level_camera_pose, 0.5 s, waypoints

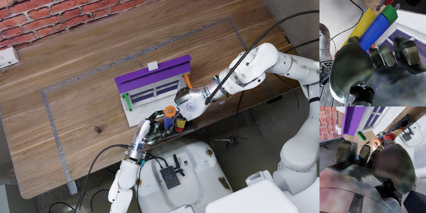R 91 980 301, -3 100 8, 92 0 40, 9, tips 44 -151 234, 44 -167 235, 32 -140 150, 53 -143 142, 67 -149 120. L 39 1161 299, 94 -1 33, -33 1 94, 38, tips -9 142 239, -8 193 238, 4 149 142, 22 153 132, 41 163 118. Camera 1357, 0 95 30, 100 0 0
R523745325497600508592500540009t500500500i500500500m500500500r500500500l500500500 L510790325594499533467501594038t500500500i500500500m500500500r500500500l500500500

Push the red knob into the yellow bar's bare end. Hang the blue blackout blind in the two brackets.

R523745325497600508592500540007 L509790325595500531469499595000
